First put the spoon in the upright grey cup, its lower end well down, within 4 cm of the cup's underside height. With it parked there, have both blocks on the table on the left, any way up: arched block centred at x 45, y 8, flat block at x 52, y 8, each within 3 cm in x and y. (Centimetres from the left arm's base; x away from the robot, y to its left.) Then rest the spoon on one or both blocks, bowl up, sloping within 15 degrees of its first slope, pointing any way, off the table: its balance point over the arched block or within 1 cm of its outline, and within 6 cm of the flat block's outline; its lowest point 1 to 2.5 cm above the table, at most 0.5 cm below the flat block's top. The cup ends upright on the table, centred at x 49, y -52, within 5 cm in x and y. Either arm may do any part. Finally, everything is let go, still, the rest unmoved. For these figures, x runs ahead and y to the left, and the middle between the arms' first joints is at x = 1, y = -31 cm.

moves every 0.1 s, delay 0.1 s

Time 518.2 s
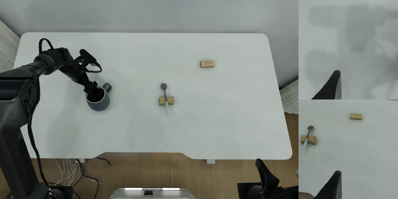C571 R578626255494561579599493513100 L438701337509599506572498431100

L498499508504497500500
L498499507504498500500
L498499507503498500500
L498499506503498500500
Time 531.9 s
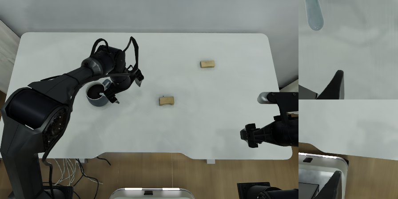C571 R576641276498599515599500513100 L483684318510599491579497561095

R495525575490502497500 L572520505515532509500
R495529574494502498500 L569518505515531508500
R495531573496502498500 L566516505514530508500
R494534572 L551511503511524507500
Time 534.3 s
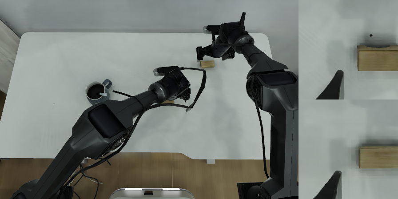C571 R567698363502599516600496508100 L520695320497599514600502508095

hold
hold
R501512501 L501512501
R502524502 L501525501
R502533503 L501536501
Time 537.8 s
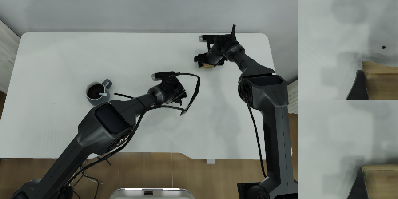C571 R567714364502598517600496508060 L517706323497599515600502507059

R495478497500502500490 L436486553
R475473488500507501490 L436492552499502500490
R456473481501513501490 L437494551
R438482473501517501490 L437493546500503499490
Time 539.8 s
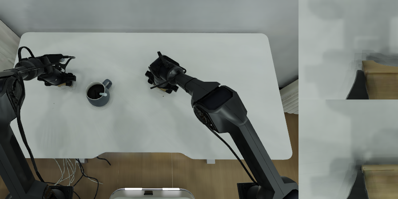C571 R516713337512599510587494451060 L410709340498599514600502501059

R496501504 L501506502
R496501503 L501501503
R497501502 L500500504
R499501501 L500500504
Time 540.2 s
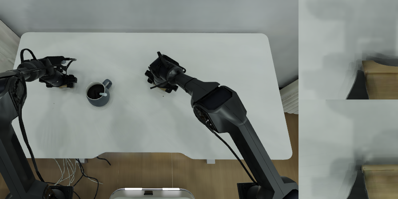C571 R516714338512599511587495451060 L410711339498599513600502501060

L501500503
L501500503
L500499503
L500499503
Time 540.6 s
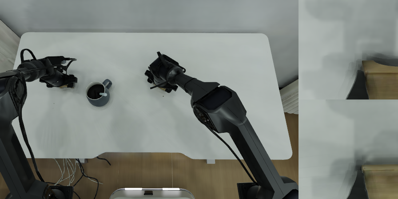C571 R515714338512599512587496451060 L410712339498599514600501501060

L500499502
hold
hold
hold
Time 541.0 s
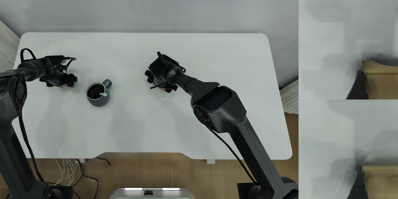C571 R515714338512599512587496451060 L410711340498599514600501501060

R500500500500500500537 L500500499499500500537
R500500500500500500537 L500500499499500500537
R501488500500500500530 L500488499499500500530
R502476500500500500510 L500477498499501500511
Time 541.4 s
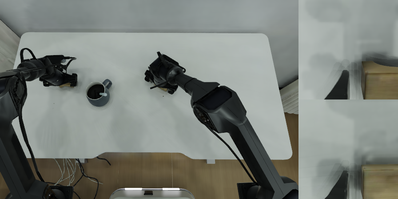C571 R515714338512599512587496451091 L410711341498599515600502501090

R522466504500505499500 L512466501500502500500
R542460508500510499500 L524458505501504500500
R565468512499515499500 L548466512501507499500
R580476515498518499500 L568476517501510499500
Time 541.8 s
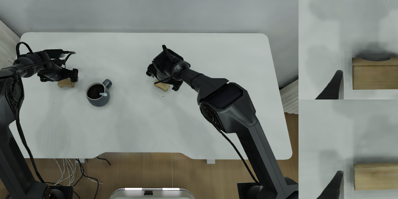C571 R521704340511598513585497447096 L414702343499599516600501499096

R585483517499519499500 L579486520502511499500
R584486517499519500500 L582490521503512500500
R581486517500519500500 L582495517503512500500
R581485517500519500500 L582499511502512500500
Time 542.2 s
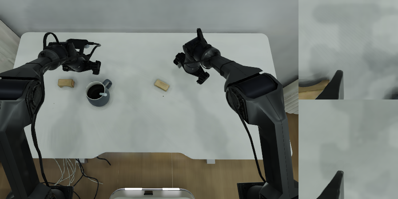C571 R548698346515599509571495430096 L440696350503598520599499486096

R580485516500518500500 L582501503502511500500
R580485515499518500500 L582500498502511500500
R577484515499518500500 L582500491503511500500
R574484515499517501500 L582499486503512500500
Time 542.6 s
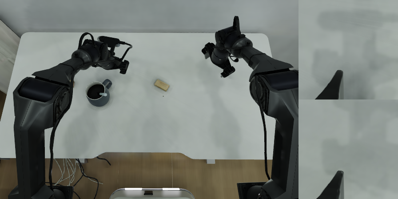C571 R574694353517598507554497416096 L468696352507597523596499473096

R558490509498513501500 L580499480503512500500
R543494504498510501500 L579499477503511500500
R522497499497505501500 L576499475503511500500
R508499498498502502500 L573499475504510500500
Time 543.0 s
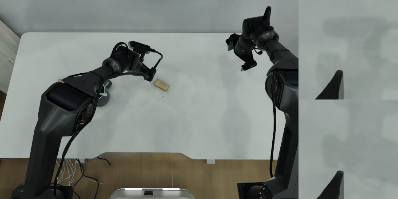C571 R593690358518598505541497409096 L496696346512596526592499460096

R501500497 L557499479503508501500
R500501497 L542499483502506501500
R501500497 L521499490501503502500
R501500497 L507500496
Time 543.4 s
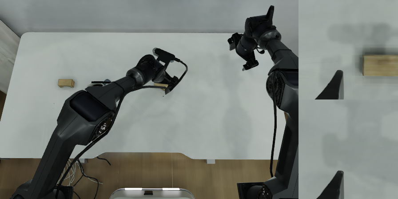C571 R594690358518598505540497408096 L515696340516595528587500452096

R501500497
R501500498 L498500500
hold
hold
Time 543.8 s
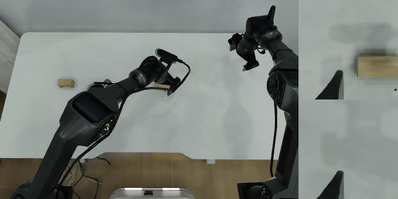C571 R594690357517599504540497408096 L516696339515595528587500451096

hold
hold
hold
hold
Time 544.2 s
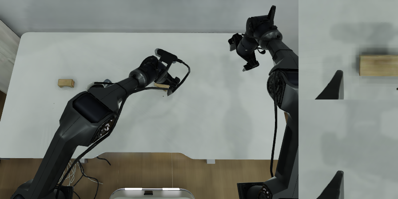C571 R595690357517599503540496408096 L515696339514595528587502451096

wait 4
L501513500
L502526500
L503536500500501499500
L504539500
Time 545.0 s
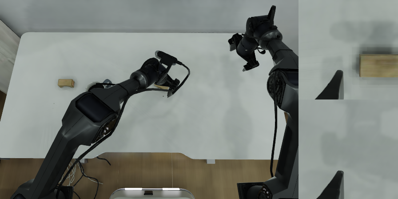C571 R595690357517599503540496408096 L515701339513595527587502451096

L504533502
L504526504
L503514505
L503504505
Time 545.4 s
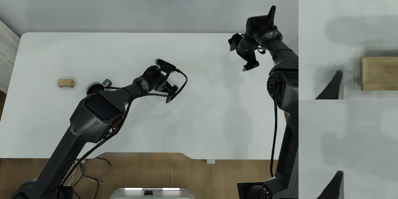C571 R595690357516599503540496408096 L516712338513596526587502450096

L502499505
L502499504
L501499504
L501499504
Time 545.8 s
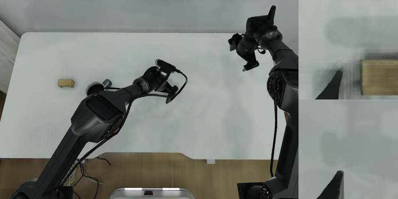C571 R595690357516599503540496408096 L516713338513596526587501450096

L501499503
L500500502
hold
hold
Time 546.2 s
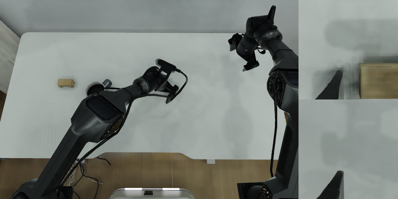C571 R595690357516599503540496408096 L517713339515595527587501450096

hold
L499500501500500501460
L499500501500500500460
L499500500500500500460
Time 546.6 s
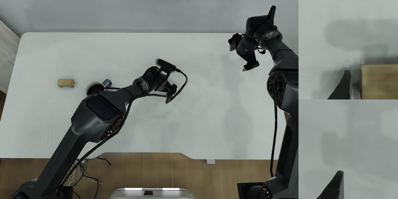C571 R595690357516599503540496408096 L517713339515595528587501450072

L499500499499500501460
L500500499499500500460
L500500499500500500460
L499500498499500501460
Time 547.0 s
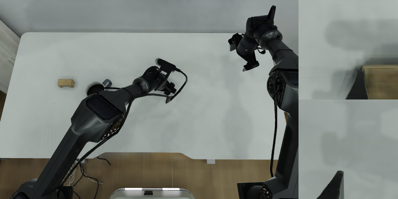C571 R595690357516599503540496408096 L517713339515595528587501450060

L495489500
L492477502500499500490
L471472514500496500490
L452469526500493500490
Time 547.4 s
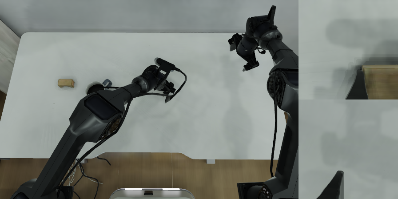C571 R595690357516599503540496408096 L515710339514595527587502451060

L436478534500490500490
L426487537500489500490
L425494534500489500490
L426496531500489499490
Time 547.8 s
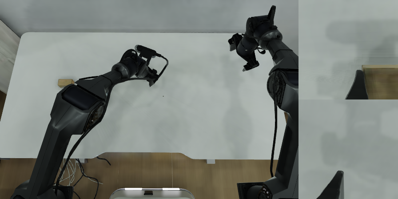C571 R595690357516599503540496408096 L497704349511595529591502459060

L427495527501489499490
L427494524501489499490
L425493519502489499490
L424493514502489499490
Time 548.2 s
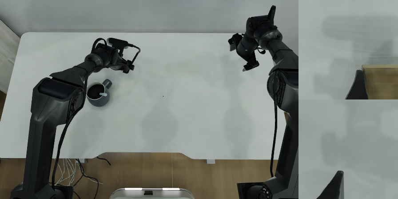C571 R595690357516599503540496408096 L467705359505596528596503474060

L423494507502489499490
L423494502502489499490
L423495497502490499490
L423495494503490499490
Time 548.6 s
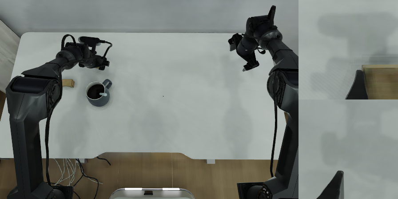C571 R595690357516599503540496408096 L441705360502596528599502486060

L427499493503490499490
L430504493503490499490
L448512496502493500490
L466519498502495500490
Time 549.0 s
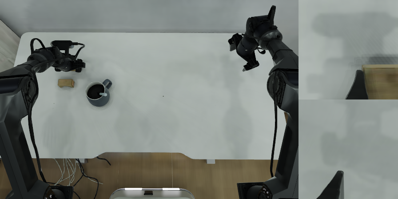C571 R595690357516599503540496408096 L416706357499596529600502498060

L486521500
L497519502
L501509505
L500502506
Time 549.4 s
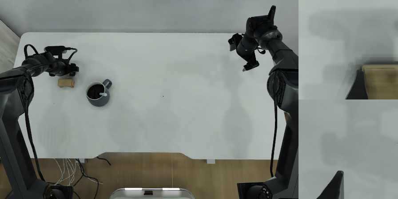C571 R595690357516599503540496408096 L410713355498596529600502501060

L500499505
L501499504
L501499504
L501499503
